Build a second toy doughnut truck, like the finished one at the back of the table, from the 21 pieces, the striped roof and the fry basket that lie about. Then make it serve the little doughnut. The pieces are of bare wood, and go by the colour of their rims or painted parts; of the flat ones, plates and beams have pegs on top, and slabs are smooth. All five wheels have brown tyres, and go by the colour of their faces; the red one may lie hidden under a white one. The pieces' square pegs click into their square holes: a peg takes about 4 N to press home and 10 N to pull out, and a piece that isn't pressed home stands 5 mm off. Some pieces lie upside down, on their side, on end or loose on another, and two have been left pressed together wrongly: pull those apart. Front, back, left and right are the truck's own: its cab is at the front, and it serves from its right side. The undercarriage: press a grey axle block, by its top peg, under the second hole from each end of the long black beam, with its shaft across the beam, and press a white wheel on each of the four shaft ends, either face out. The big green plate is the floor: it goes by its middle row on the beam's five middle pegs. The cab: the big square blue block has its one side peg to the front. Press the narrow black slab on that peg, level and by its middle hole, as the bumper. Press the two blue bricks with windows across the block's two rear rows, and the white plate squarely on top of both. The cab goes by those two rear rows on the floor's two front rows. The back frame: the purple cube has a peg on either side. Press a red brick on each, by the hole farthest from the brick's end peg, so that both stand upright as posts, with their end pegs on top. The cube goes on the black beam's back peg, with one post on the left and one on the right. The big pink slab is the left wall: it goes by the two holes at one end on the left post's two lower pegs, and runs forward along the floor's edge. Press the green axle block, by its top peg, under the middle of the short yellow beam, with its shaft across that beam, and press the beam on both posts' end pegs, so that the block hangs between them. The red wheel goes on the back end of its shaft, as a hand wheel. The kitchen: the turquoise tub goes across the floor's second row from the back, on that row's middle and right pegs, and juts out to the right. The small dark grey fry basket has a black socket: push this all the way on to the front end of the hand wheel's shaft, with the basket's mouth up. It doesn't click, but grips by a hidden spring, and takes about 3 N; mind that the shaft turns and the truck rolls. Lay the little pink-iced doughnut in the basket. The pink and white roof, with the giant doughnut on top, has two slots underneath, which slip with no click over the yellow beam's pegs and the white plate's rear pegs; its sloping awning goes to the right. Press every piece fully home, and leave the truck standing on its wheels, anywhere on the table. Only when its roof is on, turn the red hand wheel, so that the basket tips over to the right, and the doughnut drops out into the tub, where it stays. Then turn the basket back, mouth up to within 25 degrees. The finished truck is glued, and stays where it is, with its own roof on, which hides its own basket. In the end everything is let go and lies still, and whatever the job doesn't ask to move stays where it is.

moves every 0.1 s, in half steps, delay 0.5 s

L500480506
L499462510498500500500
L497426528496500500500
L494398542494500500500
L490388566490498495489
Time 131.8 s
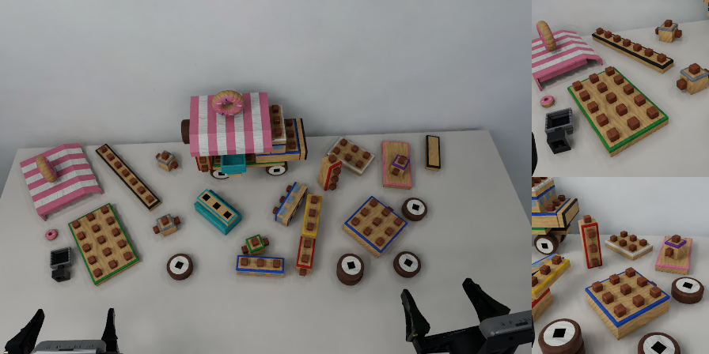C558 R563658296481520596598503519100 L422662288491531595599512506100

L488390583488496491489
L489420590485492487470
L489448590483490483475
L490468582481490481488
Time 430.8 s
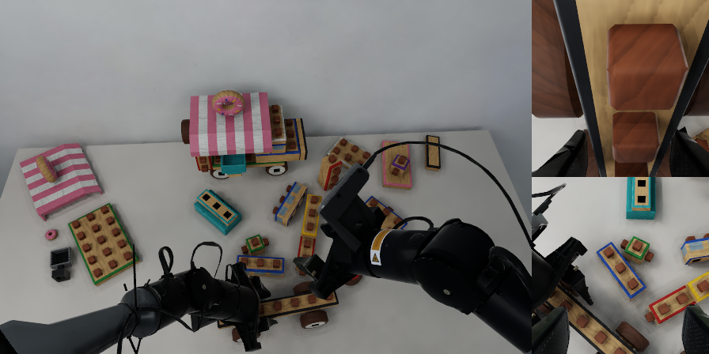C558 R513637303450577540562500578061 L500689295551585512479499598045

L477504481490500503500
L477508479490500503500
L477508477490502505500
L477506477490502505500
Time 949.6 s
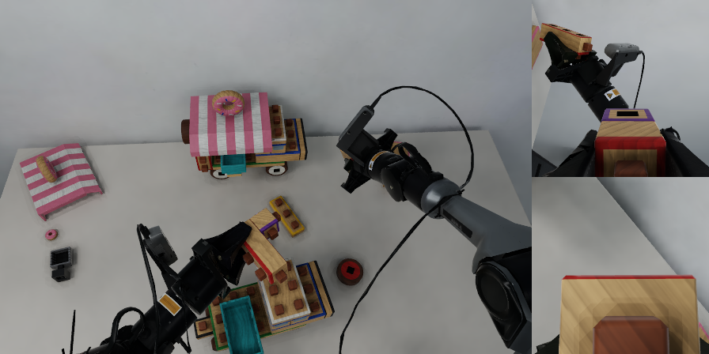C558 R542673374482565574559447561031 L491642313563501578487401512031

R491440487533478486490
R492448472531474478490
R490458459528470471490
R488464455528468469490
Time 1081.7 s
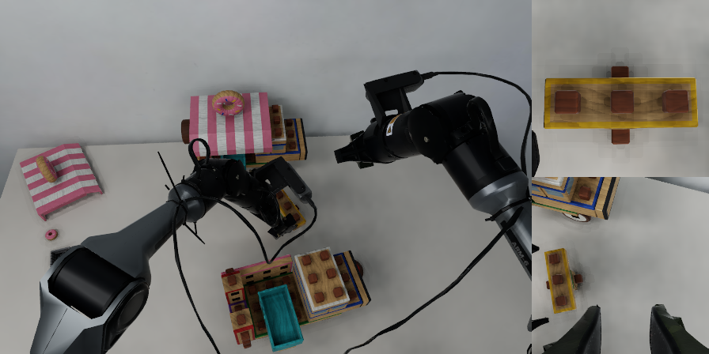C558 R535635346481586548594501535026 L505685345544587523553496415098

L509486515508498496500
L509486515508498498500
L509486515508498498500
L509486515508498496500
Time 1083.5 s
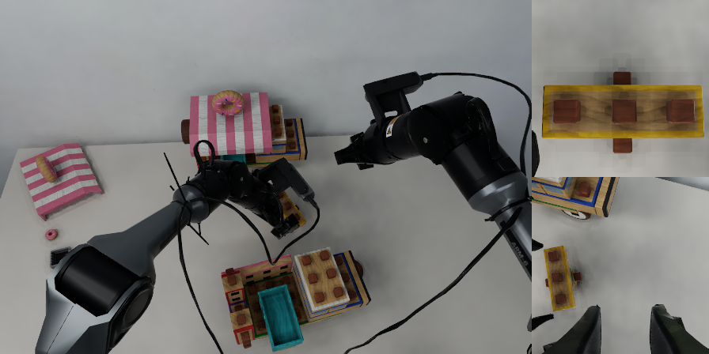C558 R535636346481586548594501535026 L505686346543587523553496415098

L507486512506498498500
L507486512506498498500
L507486512506498496500
L507488512506500498500
L507488512506500498500
L509488513512496499500
L511486513516494501500
L515486515522490503500
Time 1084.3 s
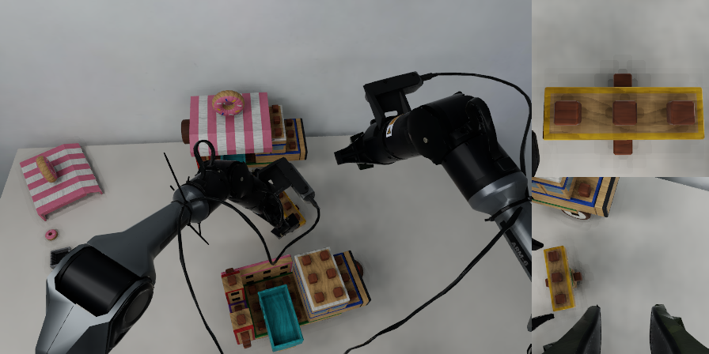C558 R535636346481586548594501535026 L505686346543587524553497415098

L519480517526488505500
L519480517522492503500
L519484519518494499500
L513486521512498497500
L509490521510498497500
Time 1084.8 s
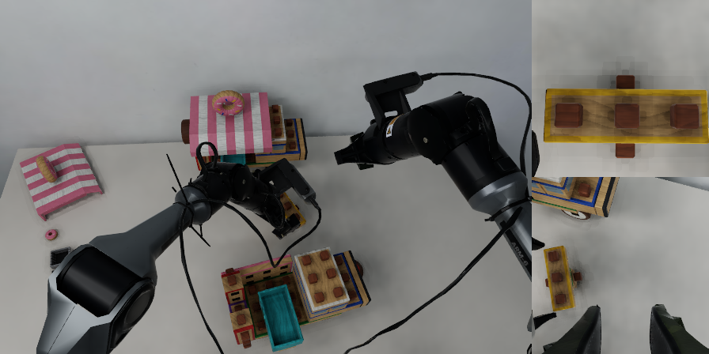C558 R535636346481586548594501535026 L506687346541587527555500416098

L509496519504502494500
L513498521500504492500
L517498521499508490500
L513498519497506490500
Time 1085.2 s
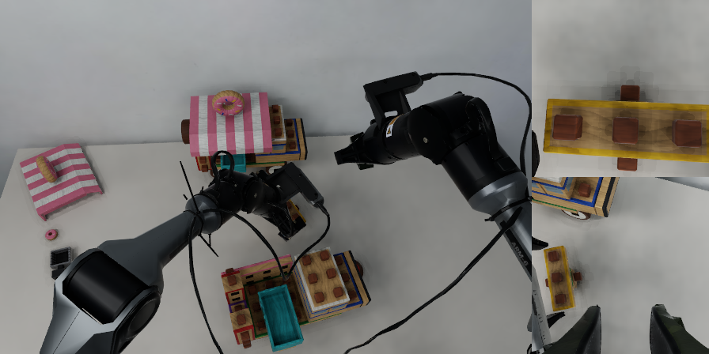C558 R535636346481586548594501535026 L507687348537586534557507418098

L511498515496504492500
L511496513498502494500
L511494511
L509492511
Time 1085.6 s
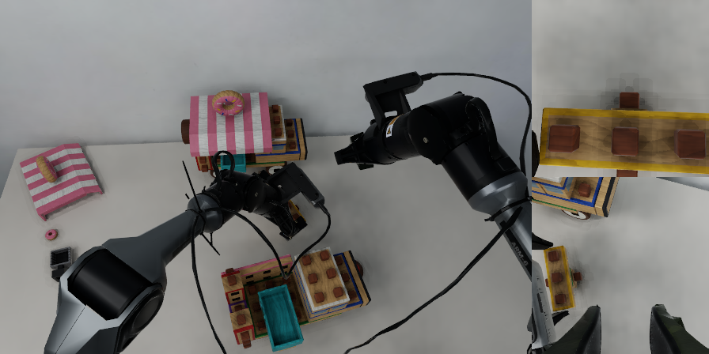C558 R535636346481586548594501535026 L509689349541586531555504417098

L507490512
L507488510
L505486510
L505486510
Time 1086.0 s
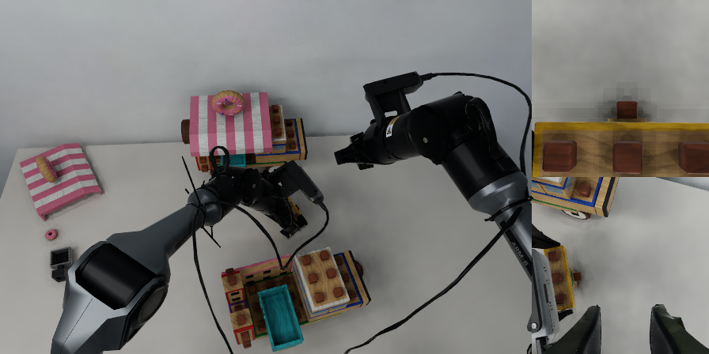C558 R535636346481586548594501535026 L510691349543586527554500416098

L505486510
L505486510
L505486510
L505488510
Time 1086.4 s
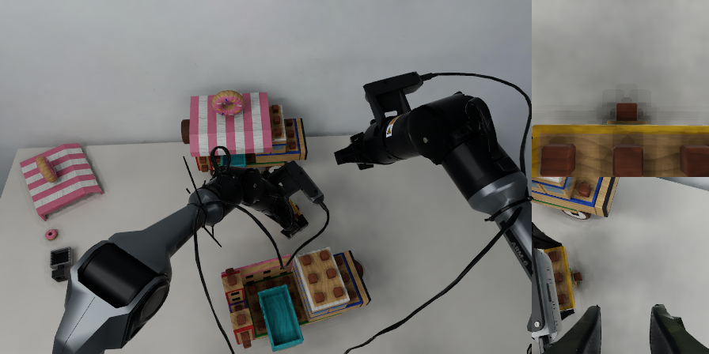C558 R535636346481586548594501535026 L510691349543586527554500416098

L504490508
L502492506
L502494506
L502496506
L502496504
L502496504
L502496504
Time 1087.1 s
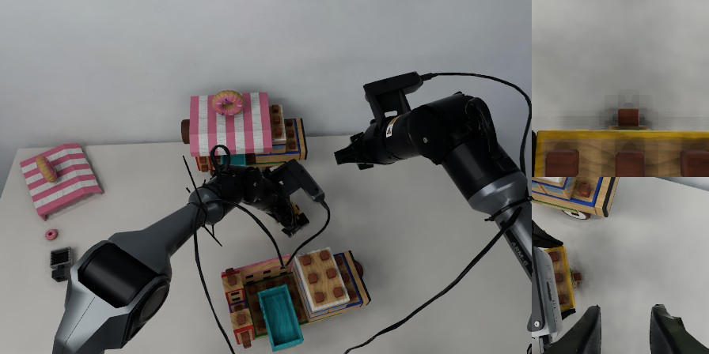C558 R535636346481586548594501535027 L511690350544585528554500416098

L502496504
L502496504
L502496504
L500496504
L502498504
L502498504
L500498504
hold
hold
L500498502500500498460
L500498502500500498460
L500500502500500498460
L498500502500500500460
L498500502502500500460
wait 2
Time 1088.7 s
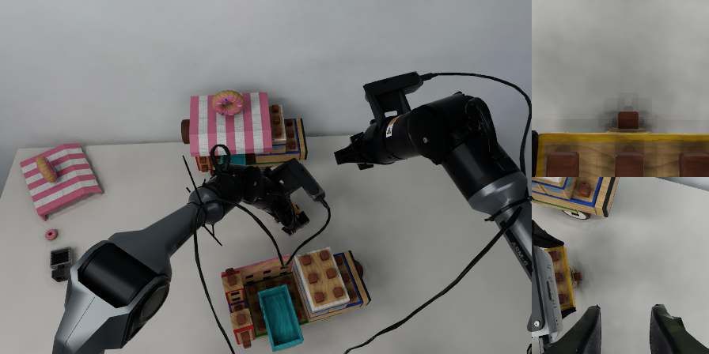C558 R535636346481586548594501535027 L511690350544585528554500416095

hold
hold
L502486504
L504470506504498500490
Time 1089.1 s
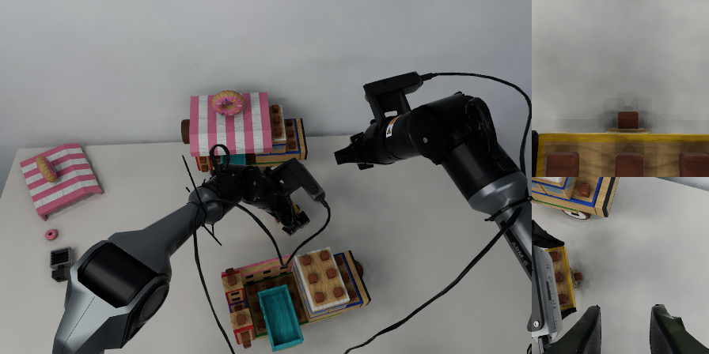C558 R535636346481586548594501535027 L511690350545585528553500415095

R502510498496504502507 L500446500506502500490
R504522498490510505507 L495426490506508500490
R506536494483516509516 L483412473510518501490
R507546490479522513513 L476408463514526503490
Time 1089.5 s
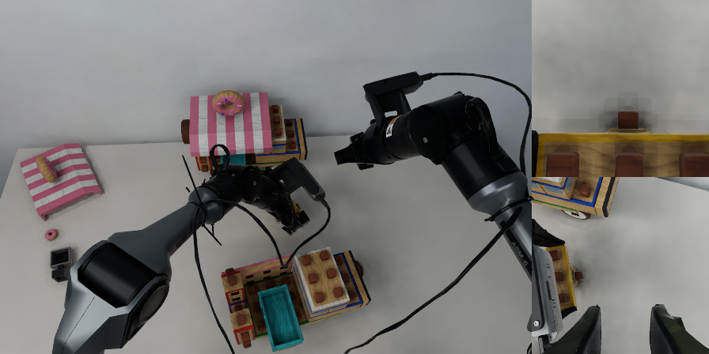C558 R535636346481586548594501535027 L511689351545585529554501416095

R507544488479522513507 L472424460514528503490
R507544486479522513514 L469434452514530505490
R509546486479524513513 L467438446514532505490
R507540488481522513507 L471446448512528505490
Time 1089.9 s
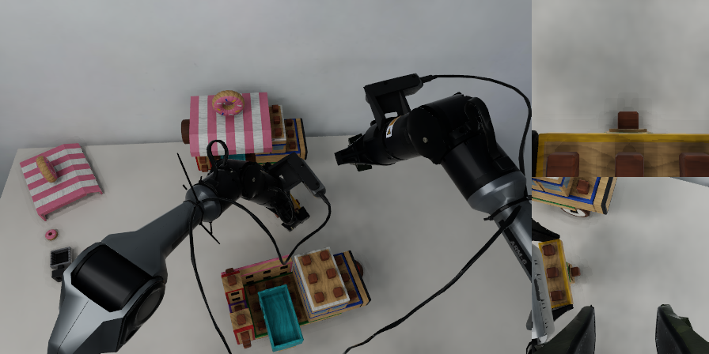C558 R535638346481587545595504532039 L511681350545584530551503414095

R507542486479524513513 L471444446514528503490
R507542486477526513513 L469444440516530503490
R507536486481524511506 L475452447514526503490
R507538484479526511500 L473452442514528501490
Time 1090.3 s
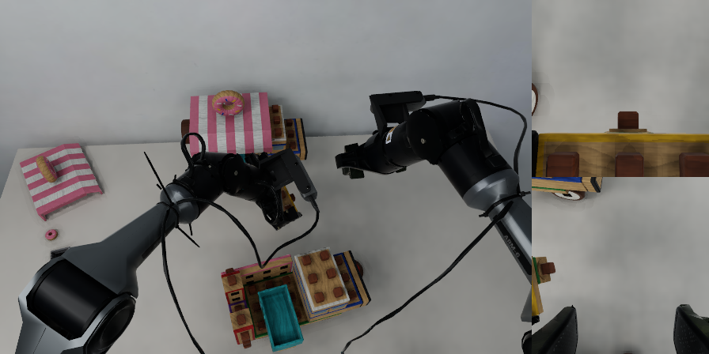C558 R536645344480591537597513520058 L506669344549582531536513408095

R507542480477528511500 L471452436516530501490
R507534484481524511500 L475462443514528501490
R507538482479524511500 L475460439516528503490
R507540482477526511500 L474460432518530503490
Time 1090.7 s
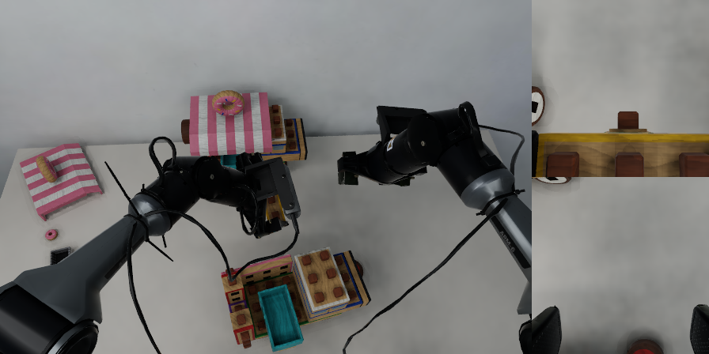C558 R538653342479593529598521504070 L501659336553579531520524405095

R505532484481522509500 L477468443514526503490
R505534480479526511500 L477470439516528501490
R507538476475530511500 L476470433518528501490
R507544474471536512500 L478472431518528501490
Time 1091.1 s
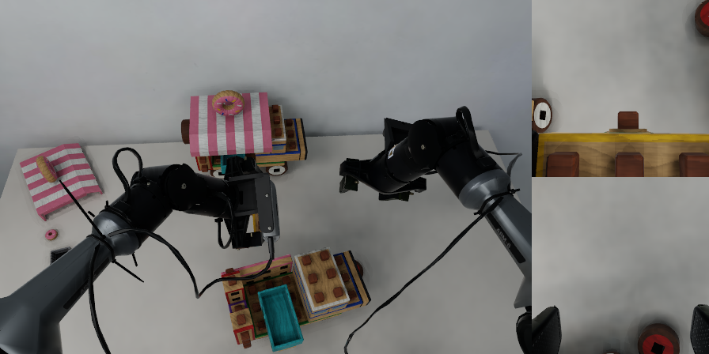C558 R539658340477595523596525490070 L497653329557576530507532406095

R507546472469538512500 L481474435516528501490
R508544468469538512500 L487482449512522501490
R506542468469538512500 L488488457508516500490
R506540468469538510500 L494494472504510500490
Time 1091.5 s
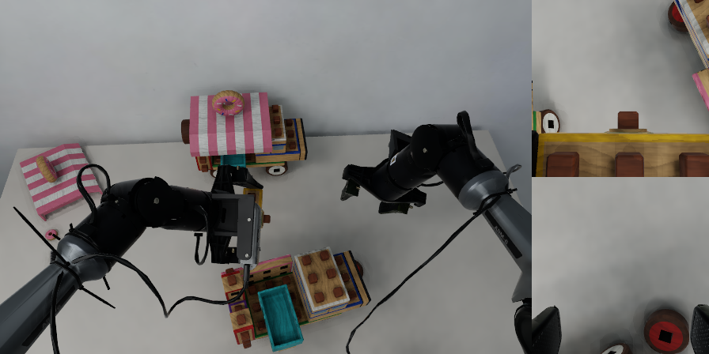C558 R540663337475596515592528474070 L493647320561574530493543410095

R506538468469538510500 L497498480
R504536466469536510500 L501500486
R504536464467536510500 L501500488
R502534464467538510500 L501500490
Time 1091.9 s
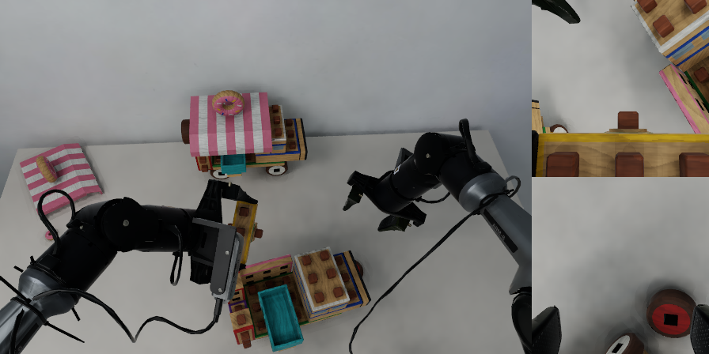C558 R542671334471596506583528452070 L490644312564571530481552416095

R502532464468538508500 L501500490
R502530464468538508500 L501500490
R502528464468538508500 L501500490
R500526466468536508500 L501500490
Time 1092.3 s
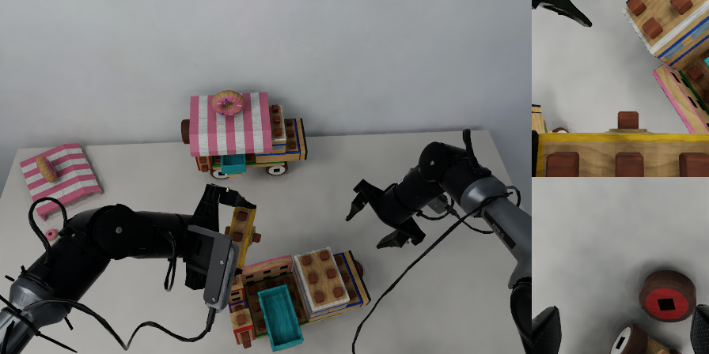C558 R543677329466594497570523432070 L490643311564571530480553418095

R500522470472534506500 L501500490
R499514478478524505500 L500498492
R495514480484516503500 L500500496
R493514484488512503500
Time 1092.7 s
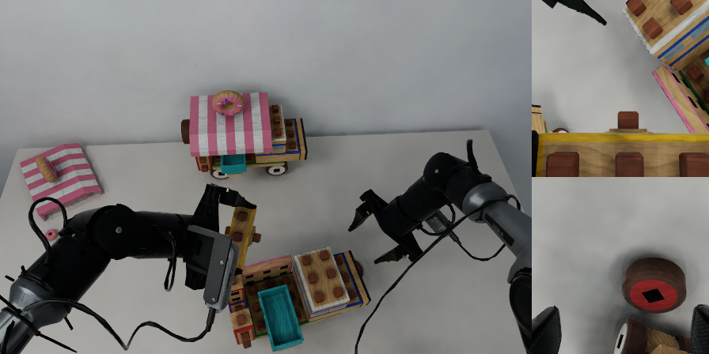C558 R544682325461592490553513416070 L490643311564571530480553418095

R493514484488512503500
R495512486488510501500
R493514488492508502500
R491514489494504502500
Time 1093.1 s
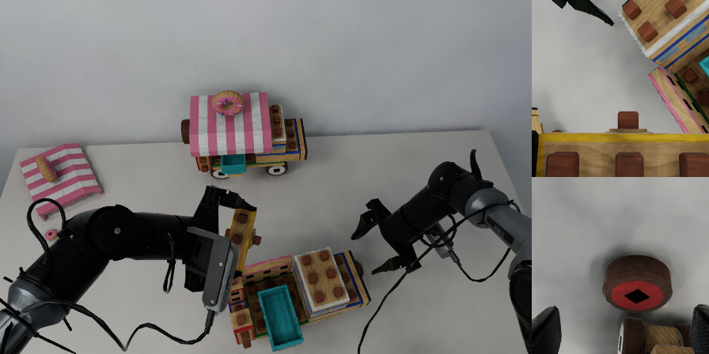C558 R545685322457589486540505409070 L490643310565571529479552417095

R491512489
R492508492
R492504492
R492502492
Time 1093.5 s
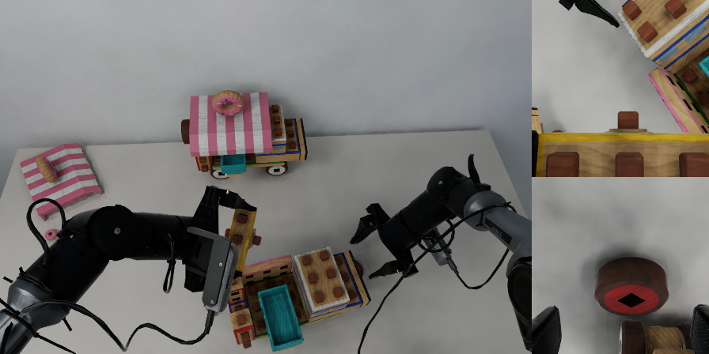C558 R544688321455588485535501406070 L490643310565571528479552417095

R493500490
R495500490
R494500492
R494500492
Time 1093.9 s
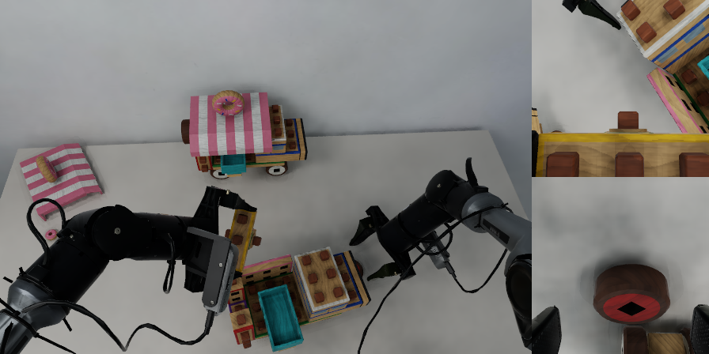C558 R544689321455588485534501406070 L490643310565571528479552417095

R494500492
R492500492
R492500492
R494500492
R494500492
R494500492
R494500492
R494500492
R496500492
R498500494
R498498496
R498498496
R498498496
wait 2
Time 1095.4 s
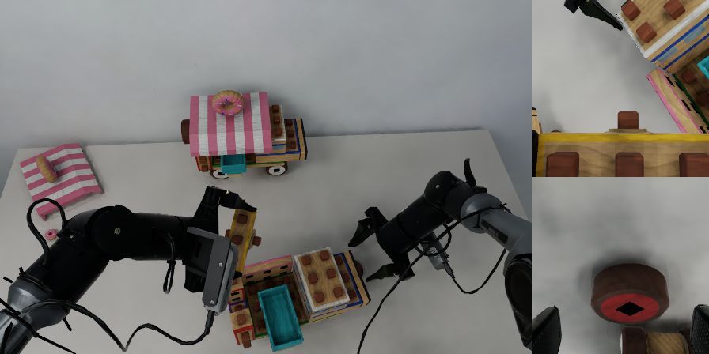C558 R543689320455588484534501406070 L490643310565571528479552417095

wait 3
R496504496 L515498513502502500490
R494508498 L531496526504504500490
R490514495 L542494536506504502490
R488520495498502500500 L544496538506504502490
R490520497 L538498538506504504490
R494518504 L528500532506502502490
R494518506 L525502527506502502490
R494520506 L523502523506502502490
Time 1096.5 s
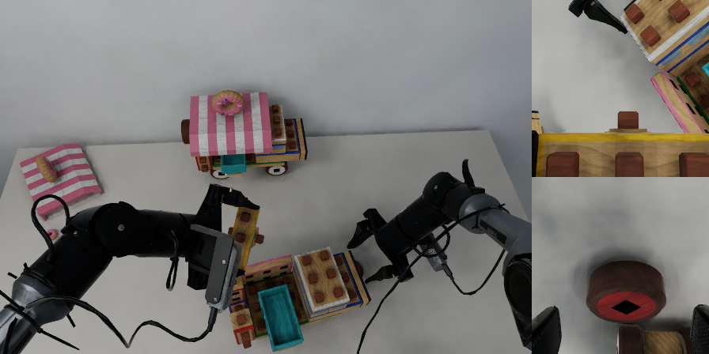C558 R542690319454587482535499406070 L493643311565571527478552417095

R494520506 L523500525506502502490
R496516506 L517500521
R496516506 L511500517
R496516506 L507500514
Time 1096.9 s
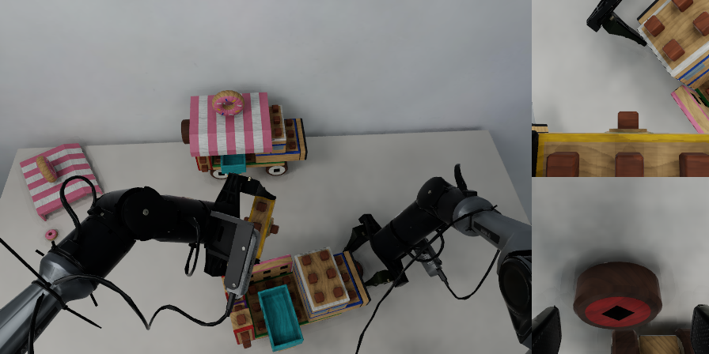C558 R540693318454587481534497406070 L498643315565571527476553418095

R496516506 L505500512
R498514508 L505500512
R498512508 L505500512
R500510508 L505500512
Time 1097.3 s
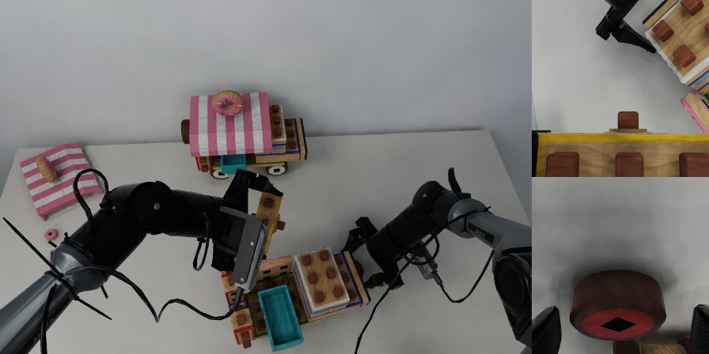C558 R539695317454587481533497406070 L500643316565571526475553419095

R502506508 L505500512
R502506508 L505500510
R502504506 L504500508
R502504506
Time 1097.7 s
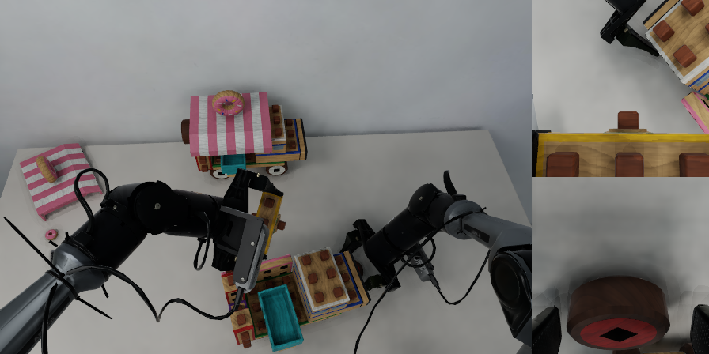C558 R538696317454587481533497406070 L500643317565571526475553419095

R502504508
R504504508
R504504508
R504504508
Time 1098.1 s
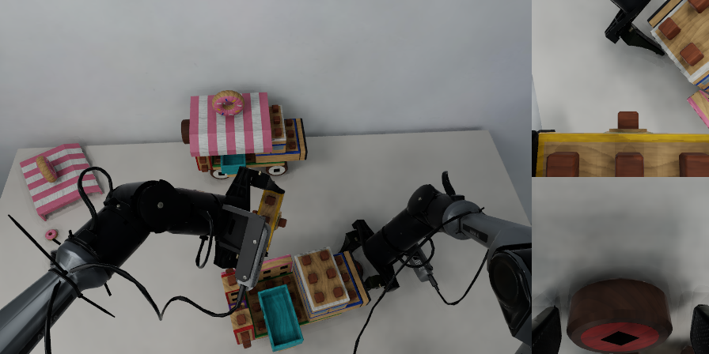C558 R538697317454587481533497406070 L500643318565571528475554420095

R504504508
R504504508
R502504508
R502502504
hold
R500500502500500500460
R500500502500500500460
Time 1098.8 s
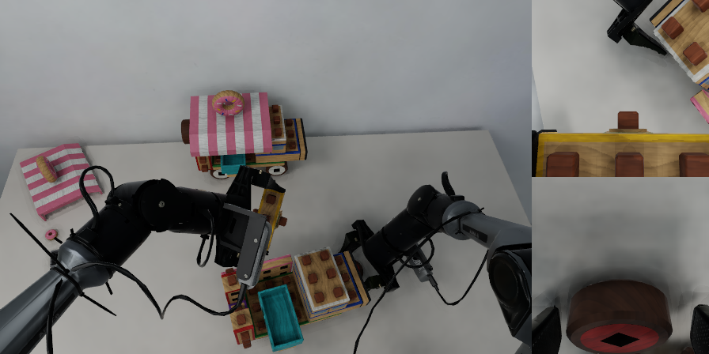C558 R538697317455587482533498406070 L500643318565571528475554420095

R500500502500500500460
R500500502500500500460
R500500502500500500460
R500500502500500500460
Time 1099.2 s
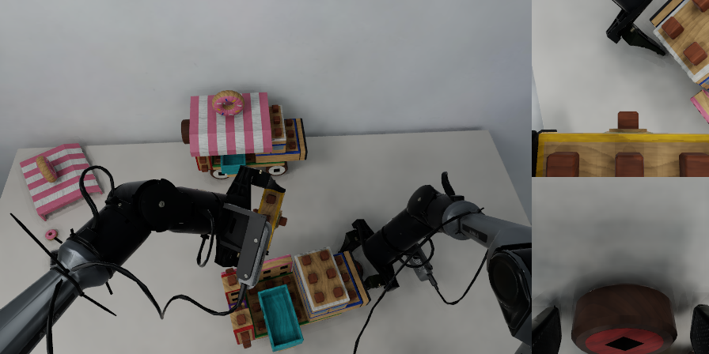C558 R538697318455587483533499406056 L500643318565571528475554420095

hold
hold
hold
hold
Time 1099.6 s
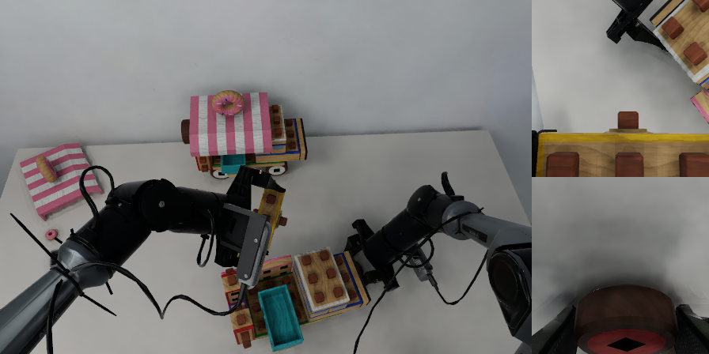C558 R538697318455587482533498406051 L500643318565571528475554420095

R500490500
R500478500
R508456508506496498490
R515436517512490499490
R530432532524482495490
R544438542530476494490
R555444549536472492490
R559444551539470490490
R561442549539470486490
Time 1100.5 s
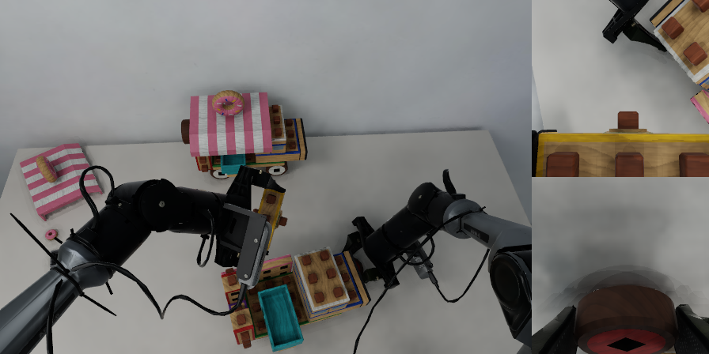C558 R538693319455588484535501406051 L500643318565571528475554420095

R564440547537470484490
R546456531525478487490
R549454529525478487490
R555450529527476485490
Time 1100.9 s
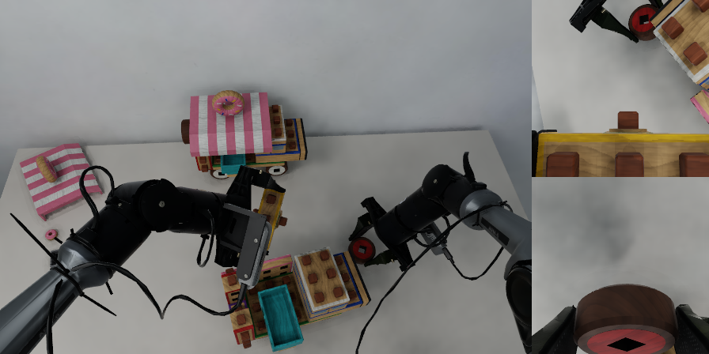C558 R545685327459591495547516413051 L500643318565571528475554420095

R545454524523480487490
R551448527525480483490
R557444527527478481490
R551450521523482483490
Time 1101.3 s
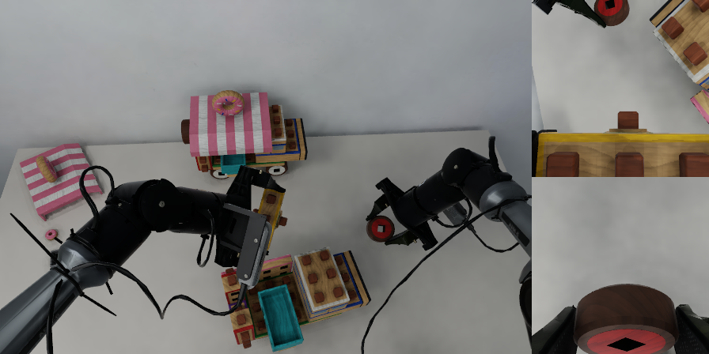C558 R553677334466594506561526425051 L500643318565571528475554420095

R555446521523480481490
R559440521523480477490
R553446517521482481490
R557440515523482477490
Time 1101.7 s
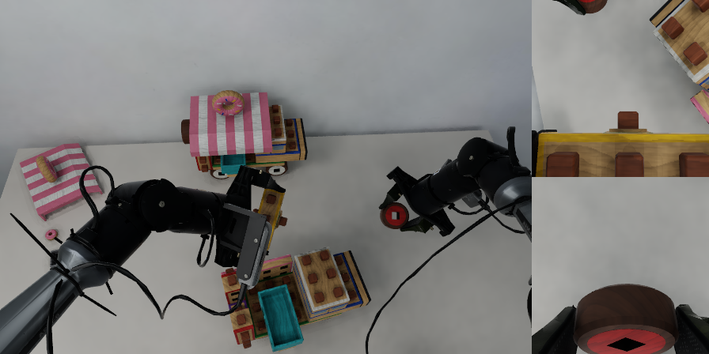C558 R560671339472595515570531436051 L500643318565571528475554420095

R561436513523480475490
R555440513521484479490
R561436511519484475490
R564432509519484473490
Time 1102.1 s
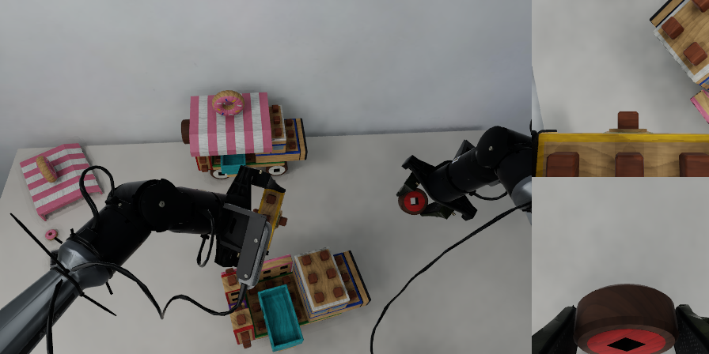C558 R568664343479595523579530447051 L500643318565571528475554420095

R558436505519484475490
R560432503519484473490
R564428501520484471490
R560432499518486471490
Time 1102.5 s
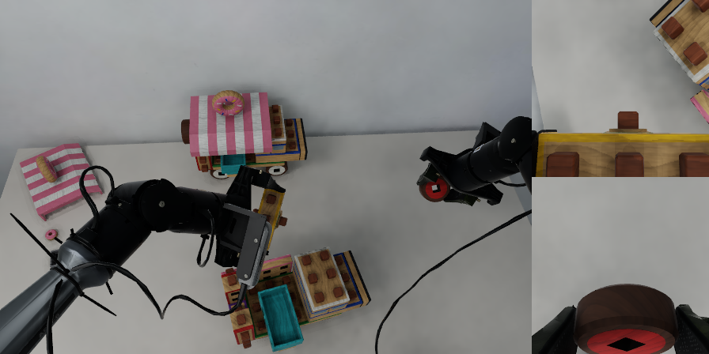C558 R576656345487594530587526457051 L500643318565571528475554420095

R562426495518486469490
R562422493516486467490
R557426491514488471490
R547418488518486469490
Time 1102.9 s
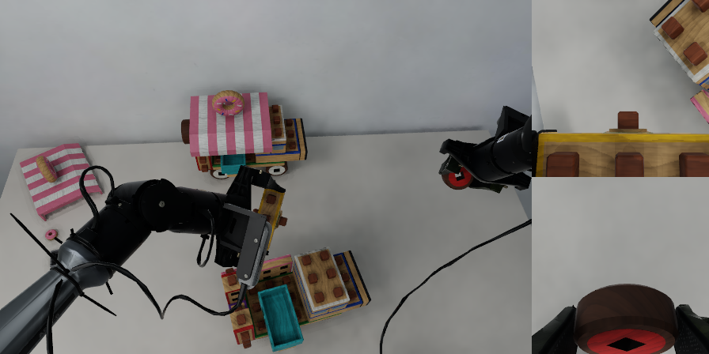C558 R584649346494593537592519467051 L500643318565571528475554420095

R539408488520484467490
R529422490518488471490
R503422490519486475490
R476422491523484479490
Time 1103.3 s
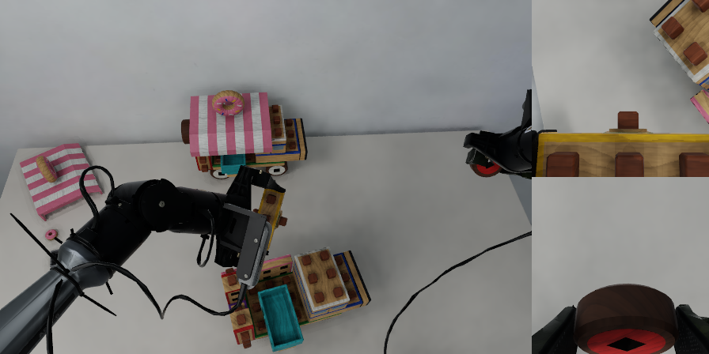C558 R592640347505589545597507475051 L500643318565571528475554420095

R466424494523482483490
R448428497525482489490
R436436497526482493490
R426438498528480496490
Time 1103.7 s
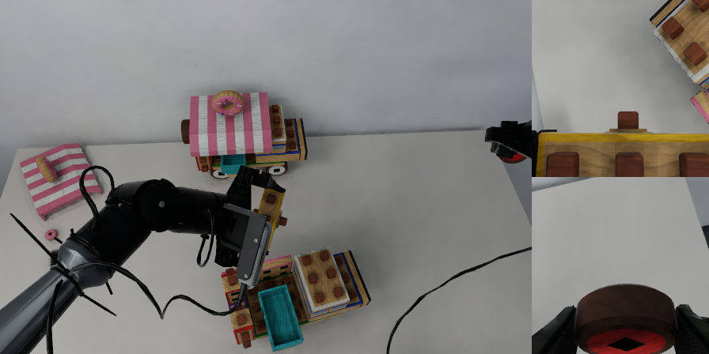C558 R596629345513584553599495484051 L500643318565571528475554420095

R450454497522488497490
R448458493520488501490
R441458489520486503490
R427452484524484505490
